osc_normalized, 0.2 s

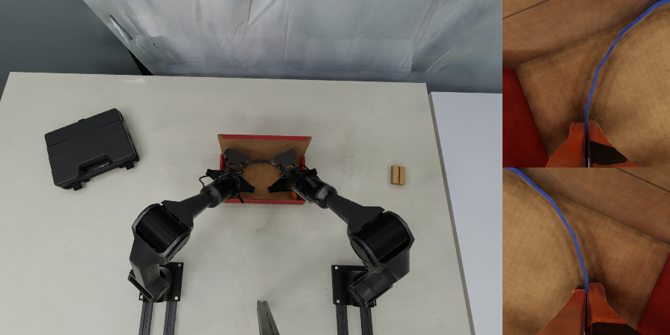R 325 -95 24, 31 13 -94, 40 -92 1, 2. L 320 84 21, 30 -9 -95, -36 -93 -2, 2. Camera 60 22 971, 31 0 -95, 2 -100 0

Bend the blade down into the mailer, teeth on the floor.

[0.001, -0.015, -0.004, -0.008, -0.005, 0.081, 1.00, 0.002, 0.012, -0.006, -0.007, 0.003, -0.081, 1.00]
